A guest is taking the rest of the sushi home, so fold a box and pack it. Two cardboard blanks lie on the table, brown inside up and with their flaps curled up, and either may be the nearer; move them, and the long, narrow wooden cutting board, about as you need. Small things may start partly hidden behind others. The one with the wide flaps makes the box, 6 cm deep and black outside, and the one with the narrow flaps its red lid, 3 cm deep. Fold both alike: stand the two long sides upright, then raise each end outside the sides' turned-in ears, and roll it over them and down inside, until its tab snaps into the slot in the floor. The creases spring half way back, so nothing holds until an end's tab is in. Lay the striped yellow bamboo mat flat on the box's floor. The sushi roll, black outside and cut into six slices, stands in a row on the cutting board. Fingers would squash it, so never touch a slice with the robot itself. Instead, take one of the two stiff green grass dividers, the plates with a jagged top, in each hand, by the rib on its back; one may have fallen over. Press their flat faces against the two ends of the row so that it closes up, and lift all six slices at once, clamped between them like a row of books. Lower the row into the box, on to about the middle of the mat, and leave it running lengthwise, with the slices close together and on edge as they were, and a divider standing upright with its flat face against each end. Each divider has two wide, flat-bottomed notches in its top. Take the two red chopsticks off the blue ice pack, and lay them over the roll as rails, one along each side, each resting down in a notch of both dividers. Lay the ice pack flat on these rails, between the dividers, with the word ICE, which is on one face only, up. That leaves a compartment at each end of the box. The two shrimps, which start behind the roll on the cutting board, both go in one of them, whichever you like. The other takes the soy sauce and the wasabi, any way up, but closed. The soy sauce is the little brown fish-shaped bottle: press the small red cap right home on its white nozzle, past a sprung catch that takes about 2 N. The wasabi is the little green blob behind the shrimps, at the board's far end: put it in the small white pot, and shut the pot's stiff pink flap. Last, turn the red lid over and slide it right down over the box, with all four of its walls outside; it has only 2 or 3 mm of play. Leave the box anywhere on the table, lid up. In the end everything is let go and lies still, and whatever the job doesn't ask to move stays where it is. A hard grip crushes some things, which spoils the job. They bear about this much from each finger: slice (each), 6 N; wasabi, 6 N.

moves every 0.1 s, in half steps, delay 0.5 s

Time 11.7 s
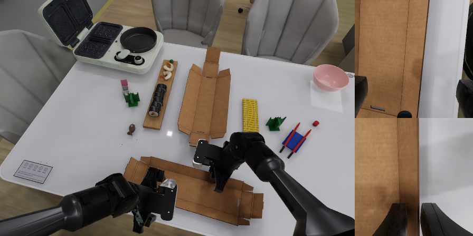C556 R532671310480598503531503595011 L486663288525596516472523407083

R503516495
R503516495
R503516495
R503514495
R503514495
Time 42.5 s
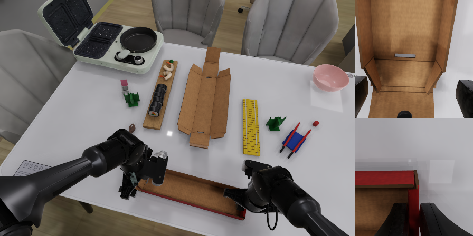C556 R552671281500600498595500470008 L470667303496600497471496405083

hold
hold
hold
L498510502
L497516503
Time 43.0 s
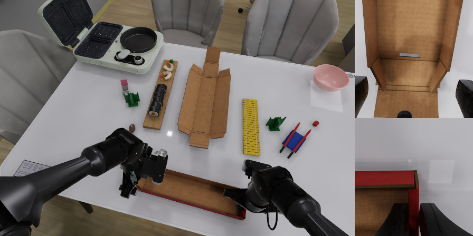C556 R552671281500600498595500470008 L471666304497600499470498404083

L497522505
L494526501
L493530497
L491530496
L491530496
L493524495
L494520493
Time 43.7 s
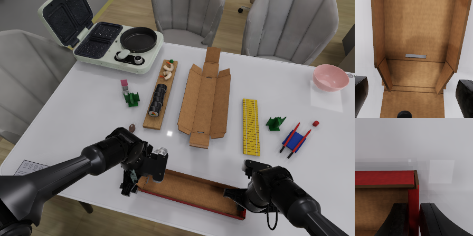C556 R552671281500600498595500470008 L471667306498600500470500405083

L494514493
L494514491
L494514491
L494512491
L494510493
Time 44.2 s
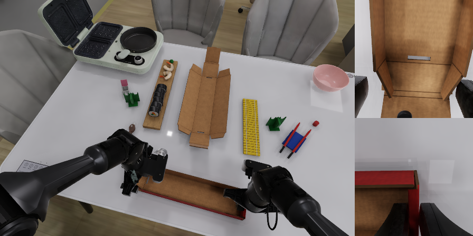C556 R552671281500600498595500470008 L471670307498600501470500405083

L497506497
L500504498
hold
L500500500500500500460
L502500500500500500460
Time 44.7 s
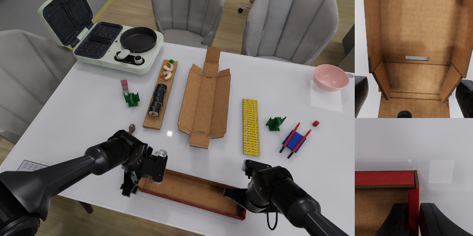C556 R552671281500600498595500470008 L470671306498600500470499405083

L502500500500500500469
L502500498500500500488
L504500499
hold
hold
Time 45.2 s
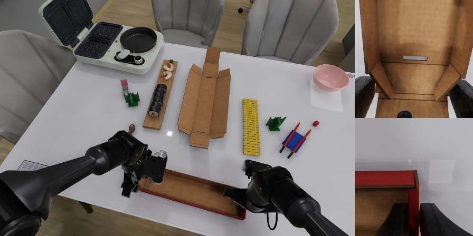C556 R552671281500600498595500470008 L470671306497600499470498405060

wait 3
L494466501494492485493
L486436501489484470493
L484432504484468456500
L484446502481454451500
L488464501477446452500
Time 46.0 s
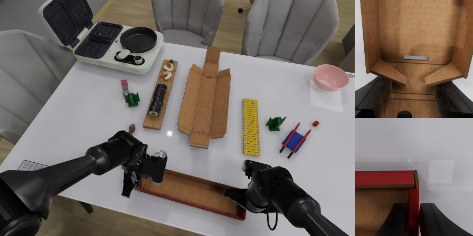C556 R552671281500600498595500470008 L470671306497600499471498404039

L487476497473442453500
L487480495472438457500
L485482497473436461500
L482486500471432470500
L478490501466428477500
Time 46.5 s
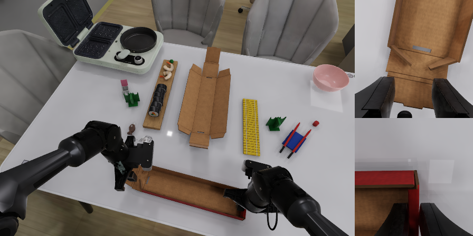C556 R552671281500600498595500470008 L468664307519598493490495401032

L472494502464426486500
L470498503462428494500
L468500503461428499500
L466502502459428501500
L468506503462434503500
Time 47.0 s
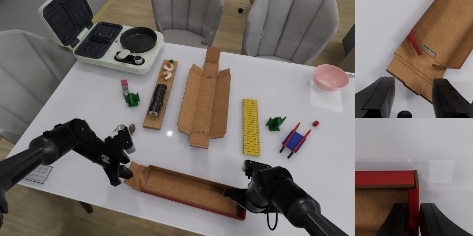C556 R552671281500600498595500470008 L463662308544590493531477408032

L470508503464440502500
L479520505469454509500
L484530504474464514500
L494538501481478517500
L502540502489490517500
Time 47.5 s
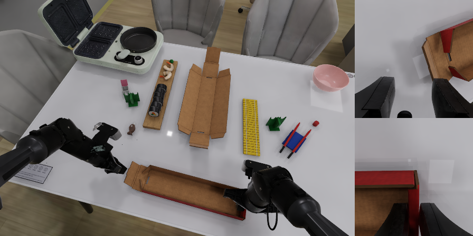C556 R552671281500600498595500470008 L457662309545589496571461442032

L507530503495498513500
L507520503498500509500
L507508503
L507502503
L506498501
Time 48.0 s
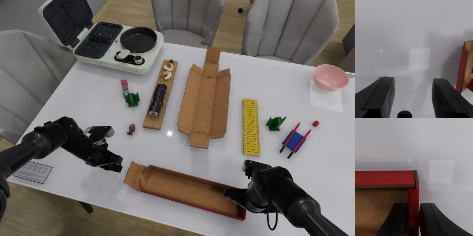C556 R552671281500600498595500470008 L452668310537593492588462471032

L504498501
L504498501
L504496501
L504498501
L504498501
